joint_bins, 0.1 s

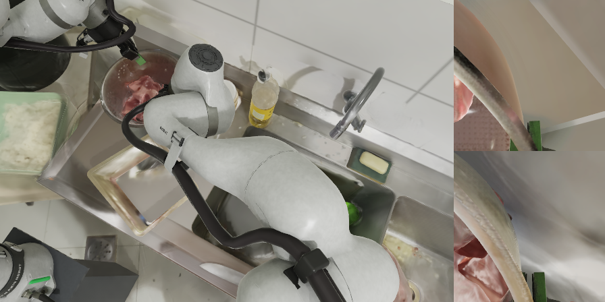R joints 30 61 25 -67 -5 136 68, 529 241 359, -6 36 -93, -38 -87 -31, 9. L joints 17 40 -6 -96 -31 128 -103, 666 431 354, 5 -47 -88, 67 67 -32, 8. Camera 219 -83 1176, 33 16 -93, 43 -90 0

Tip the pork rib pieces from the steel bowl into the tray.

128 128 127 128 128 128 128 0 128 128 128 128 128 128 129 1
